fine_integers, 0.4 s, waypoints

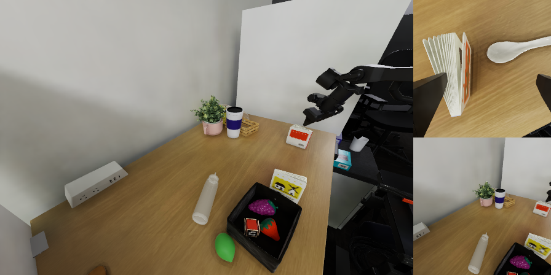R 480 -244 332, 35 -19 -92, -47 -88 1, 83. Camera 491 538 652, 54 -66 -53, -79 -61 -4
48030,-24357,33188,28868,-7176,5995,8350

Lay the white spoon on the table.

45434,-31294,33274,26081,-11987,6525,8318
